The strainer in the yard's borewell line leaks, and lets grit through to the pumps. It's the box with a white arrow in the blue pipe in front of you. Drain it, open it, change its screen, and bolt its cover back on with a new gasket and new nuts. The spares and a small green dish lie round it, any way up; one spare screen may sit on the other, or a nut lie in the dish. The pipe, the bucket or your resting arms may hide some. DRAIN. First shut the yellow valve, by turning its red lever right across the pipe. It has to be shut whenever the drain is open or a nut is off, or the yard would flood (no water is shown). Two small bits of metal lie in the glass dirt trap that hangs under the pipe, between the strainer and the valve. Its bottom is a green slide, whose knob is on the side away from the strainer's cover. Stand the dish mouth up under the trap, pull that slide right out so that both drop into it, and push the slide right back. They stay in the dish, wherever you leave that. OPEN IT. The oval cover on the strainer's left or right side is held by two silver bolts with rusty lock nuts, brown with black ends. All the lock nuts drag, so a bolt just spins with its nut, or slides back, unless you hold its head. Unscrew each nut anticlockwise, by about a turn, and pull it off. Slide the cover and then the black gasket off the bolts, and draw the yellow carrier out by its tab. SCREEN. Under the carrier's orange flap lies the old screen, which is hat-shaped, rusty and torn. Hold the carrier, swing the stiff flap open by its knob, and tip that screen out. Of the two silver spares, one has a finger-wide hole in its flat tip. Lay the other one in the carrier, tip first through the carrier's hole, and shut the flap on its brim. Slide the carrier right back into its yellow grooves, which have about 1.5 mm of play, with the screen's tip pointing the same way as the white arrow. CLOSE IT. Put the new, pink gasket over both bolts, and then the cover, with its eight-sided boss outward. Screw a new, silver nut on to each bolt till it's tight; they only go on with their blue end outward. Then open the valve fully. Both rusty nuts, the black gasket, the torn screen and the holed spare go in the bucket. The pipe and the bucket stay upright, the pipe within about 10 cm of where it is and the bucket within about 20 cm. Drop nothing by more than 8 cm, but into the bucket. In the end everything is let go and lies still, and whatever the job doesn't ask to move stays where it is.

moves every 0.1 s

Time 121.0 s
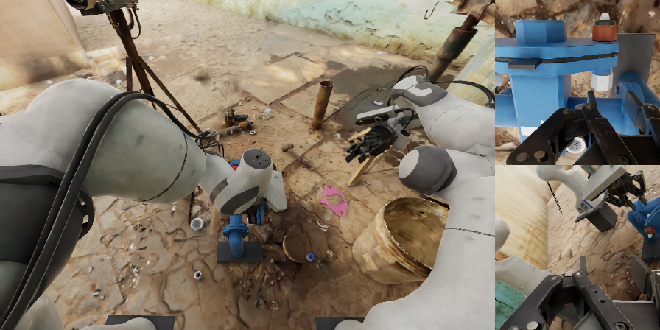C550 R593629362424517438467572561050e611580306 L503673331496600506503506400036e448527266

R462509507485511496500
R459512505483513495500
R463509502485512495500
R461510498484513494500
R459511495483514493500
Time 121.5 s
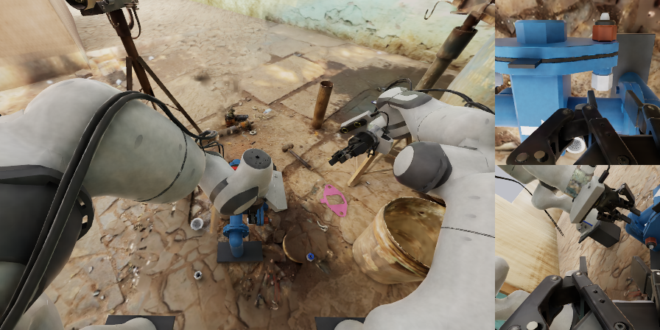C550 R579634364418509443476584548050e607577307 L503672331496600506503506400036e448527266

R465509494485512494500
R463512490484513494500
R462515489483513494500
R467514489485512494500
R466518486484512494500
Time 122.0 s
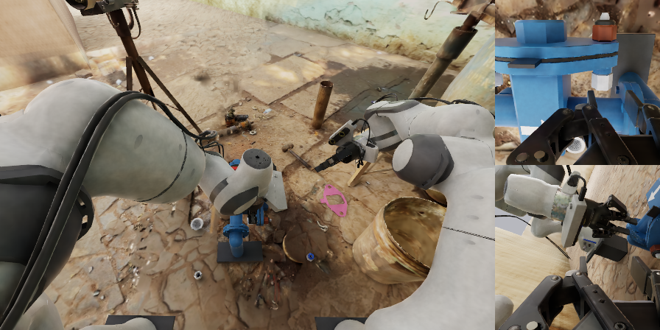C550 R566640362413503451485594531050e603571307 L503672331496600506503506400036e448527266

R465521484483513493500
R470518486485512493500
R470521483484512493500e493473491
R470523481483512493500e493475491
R473521482484512494500
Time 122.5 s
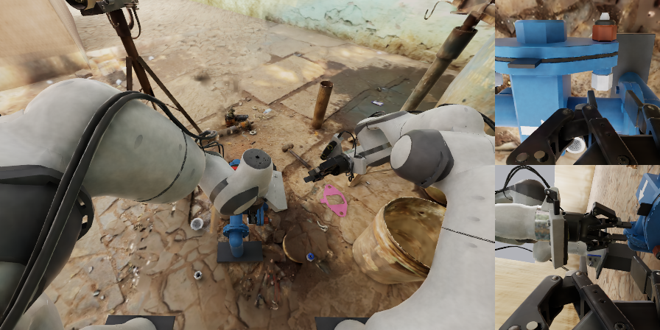C550 R556650357408498460493599512050e599567306 L503672331496600506503506400036e448527266

R471523480484512494500
R471526478483511494500
R472525479484510494500
R472527477484510493500
R473530477483510493500
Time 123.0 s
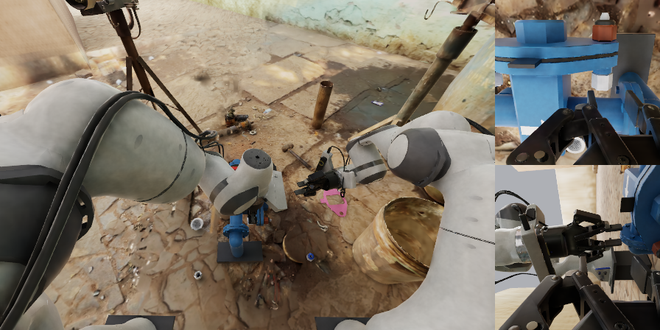C550 R547661351405495470497600491050e597567307 L503672331496600506503506400036e448527266

R475529477484510493500
R475530476483510493500
R475532476483510493500
R477532477484510493500
R476534477483509493500
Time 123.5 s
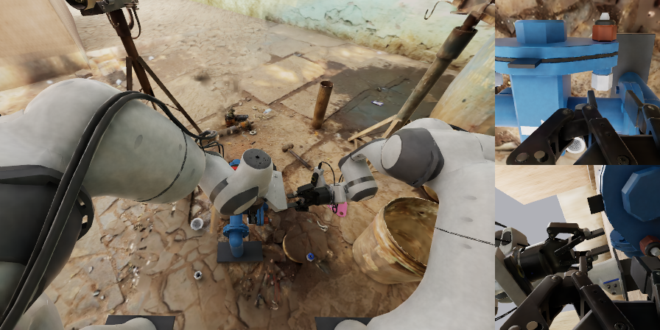C550 R538671343402495481501595470050e595567308 L503672331496600506503506400036e448527266

R477535477483509494500
R478533478484508494500
R484525483488506495500
R486522485490506495500
R488519488492505495500
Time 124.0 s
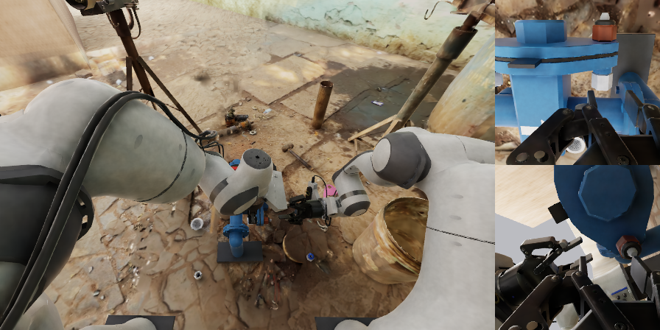C550 R532681337401496490501589454050e592570309 L503672331496600506503506400036e448527266

R488517488492505495500
R488515488493504496500
R489514489494503496500
R490512490495503496500
R491511491495503496500
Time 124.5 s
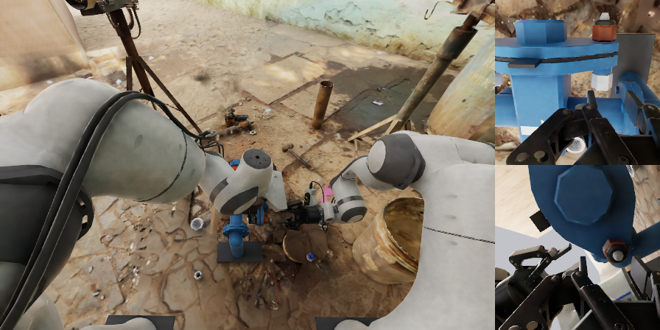C550 R529686335400497494501585447050e591572310 L503672331496600506503506400036e448527266

R491511491496503496500
R491511491496502496500
R491509492496502497500
R492507493474501496500
R494506494452501495500
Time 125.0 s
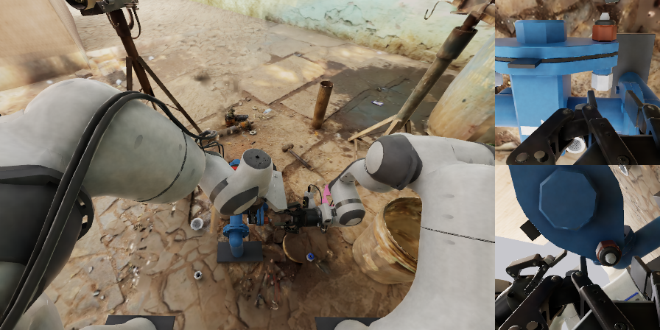C550 R528688334400497496501575434050e591573311 L503672331496600506503506400036e448527266

R495505495459501495500
R496504495474500496500
R498504494488500496500
R499504494495501496500
R499504495498501496500
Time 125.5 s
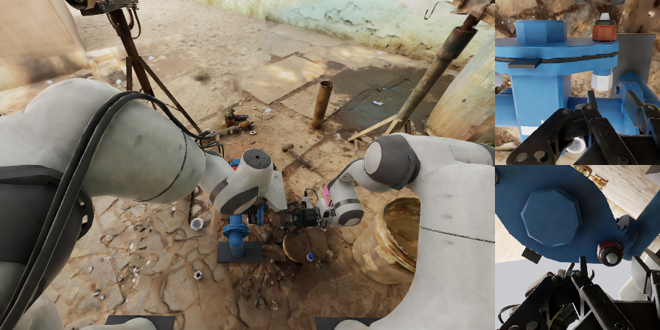C550 R527688334400497496502554416050e590573311 L503672331496600506503506400036e448527266

R499504495499501497500
R499502495
R499500496
R499499498
R500497500
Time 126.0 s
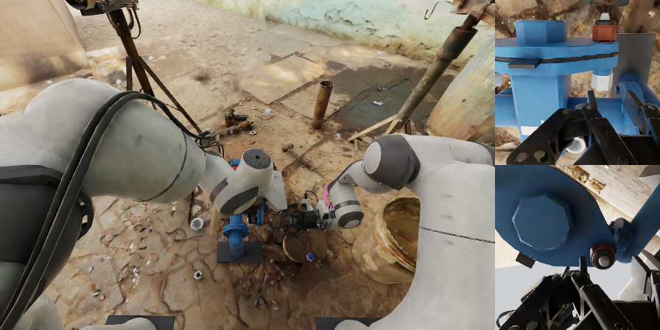C550 R527689332400499497503552415050e590573311 L503672331496600506503506400036e448527266

R500497501
R500497501
hold
hold
hold
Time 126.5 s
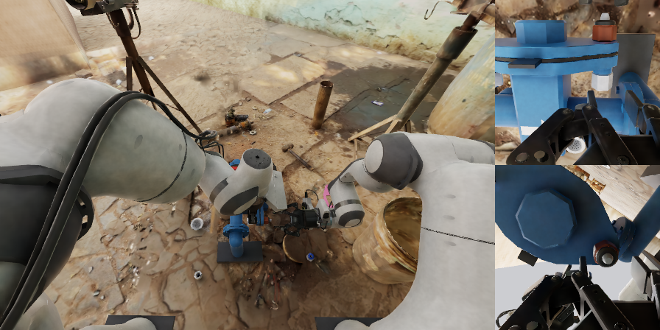C550 R527688333400500497503553415050e590571310 L503672331496600506503506400036e448527266

R500502499
hold
hold
hold
R498501500492500500500 L500512501
R496501499485500499500 L499525501
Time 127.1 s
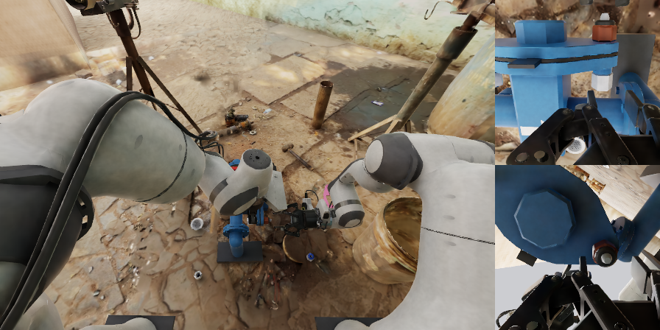C550 R526688332400500497503551414050e589571310 L503673331497600506503506400036e448527267

R494501499478500499500 L499533502
R493501499475500499500 L499537503
R487500500480500499500 L499537505
R482500500486500499500 L499534507
R478500500491500499500 L500531509
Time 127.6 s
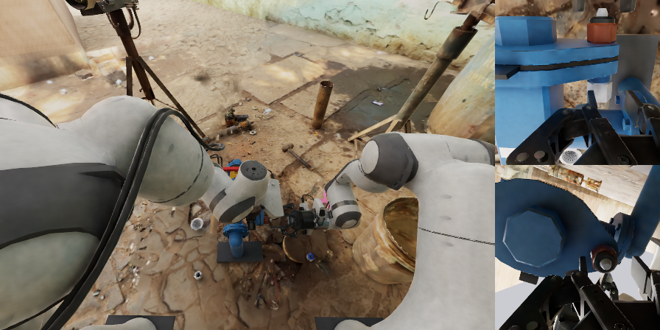C550 R523689332400501497503532405050e587571311 L503683330498600505503505400036e452531271

R477499500494500500500e483498501 L501528510
R482498501496500500500e485497501 L499525509
R489498501 L498520508
R496497502 L498515506
R501497503 L497511506e511508503
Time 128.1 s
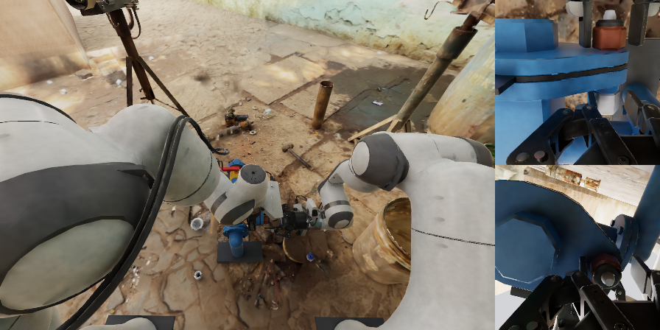C550 R516689331400500496504530405050e583571311 L503688331499600506504506400036e455534274

R503497503 L498509505
R503497503 L498509504
R502497502 L499509504
R501497502498500500460 L499508503500500502464
R501497502499500500460 L499506502500500502464
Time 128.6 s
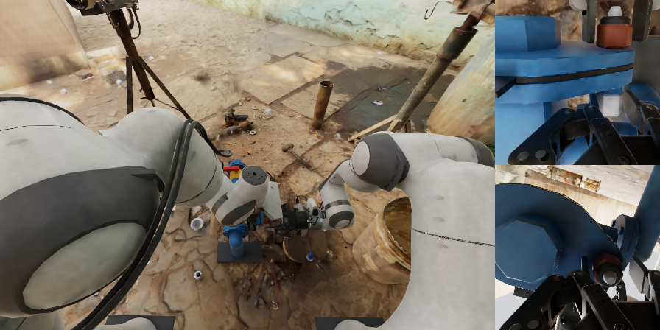C550 R517689332400501497503528404041e583571311 L502689332497600506503507400032e457535274

R500497501499500500460 L500503501500500501466
R500498500500500500464 L501502501500500501470
R500499499500500501469 L501502500500500500470
R500499499500500501469 L501502500500499500470
R500499499500500501469 L501502500
L501502500
L501502500
L501502500
L501502500
R502499499508500501490 L501502500
